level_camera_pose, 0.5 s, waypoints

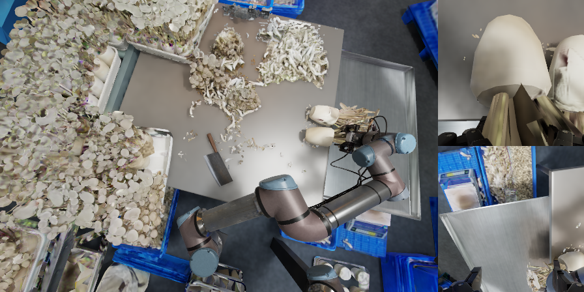R 687 598 -247, 20 87 45, -92 1 38, 87. L 626 949 214, -15 95 28, 20 -25 95, 68. Camera 1026, -1 98 18, 100 1 0
R672650188520587545408501538087 L657737304485595528520475595068

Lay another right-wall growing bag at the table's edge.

L658747303485595528519475595035
